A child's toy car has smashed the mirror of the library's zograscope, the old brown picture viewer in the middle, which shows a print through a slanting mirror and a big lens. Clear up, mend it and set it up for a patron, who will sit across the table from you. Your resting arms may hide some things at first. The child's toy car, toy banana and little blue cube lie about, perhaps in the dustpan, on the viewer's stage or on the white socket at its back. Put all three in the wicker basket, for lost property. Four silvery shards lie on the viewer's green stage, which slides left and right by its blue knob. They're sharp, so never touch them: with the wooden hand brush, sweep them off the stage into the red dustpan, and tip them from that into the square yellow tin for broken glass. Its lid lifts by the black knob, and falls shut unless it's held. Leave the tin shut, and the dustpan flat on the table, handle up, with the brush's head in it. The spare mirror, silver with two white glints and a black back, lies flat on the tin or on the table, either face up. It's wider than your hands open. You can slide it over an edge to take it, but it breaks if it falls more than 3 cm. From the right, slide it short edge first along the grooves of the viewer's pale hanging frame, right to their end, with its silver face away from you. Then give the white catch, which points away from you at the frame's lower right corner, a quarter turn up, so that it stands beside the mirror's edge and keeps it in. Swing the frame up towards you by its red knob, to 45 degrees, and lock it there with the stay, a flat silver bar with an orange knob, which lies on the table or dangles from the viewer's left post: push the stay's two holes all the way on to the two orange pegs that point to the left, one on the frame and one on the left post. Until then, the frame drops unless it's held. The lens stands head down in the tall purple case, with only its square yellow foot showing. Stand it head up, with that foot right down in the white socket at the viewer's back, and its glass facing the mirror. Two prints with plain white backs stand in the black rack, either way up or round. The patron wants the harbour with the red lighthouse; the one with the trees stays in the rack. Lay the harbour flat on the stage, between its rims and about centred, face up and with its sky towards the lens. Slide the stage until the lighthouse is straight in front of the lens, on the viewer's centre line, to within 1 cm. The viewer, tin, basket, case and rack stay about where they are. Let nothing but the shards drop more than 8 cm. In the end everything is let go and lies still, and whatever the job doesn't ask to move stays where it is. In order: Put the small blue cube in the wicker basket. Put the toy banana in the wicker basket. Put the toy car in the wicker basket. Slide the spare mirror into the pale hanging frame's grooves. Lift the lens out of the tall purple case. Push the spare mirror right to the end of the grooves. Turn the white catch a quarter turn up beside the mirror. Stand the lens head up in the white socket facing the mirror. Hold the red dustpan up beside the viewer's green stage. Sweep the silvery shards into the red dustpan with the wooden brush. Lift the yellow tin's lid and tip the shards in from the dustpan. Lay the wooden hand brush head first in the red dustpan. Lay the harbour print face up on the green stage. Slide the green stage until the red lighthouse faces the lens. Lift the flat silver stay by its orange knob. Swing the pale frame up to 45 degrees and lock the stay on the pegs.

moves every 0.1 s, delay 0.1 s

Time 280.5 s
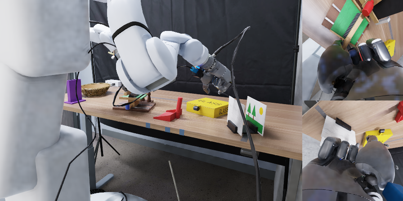C514 R564548481497591542400497499035e497512367 L470560534483588545592530476016e369485543

R535494483493505497500
R525496489495503498500
R520499492496502499500
R519501492496503499500
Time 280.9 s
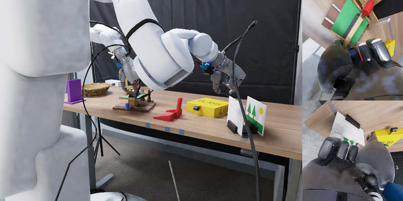C514 R574547476500594535400499503035e505510369 L470560534483588545592530476016e369485543

R519502492497504499500e504504507
R515501494498503499500e500506507
R511502495498502500500
R510501495
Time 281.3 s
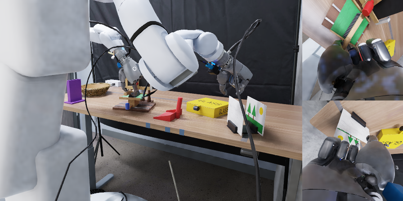C514 R580547474502595531400500507035e508510370 L470560534483588545592530476016e369485543

R510501496499502500500
R509501496499502500500
R508501496e498506506
R508501496498501500500e497507506
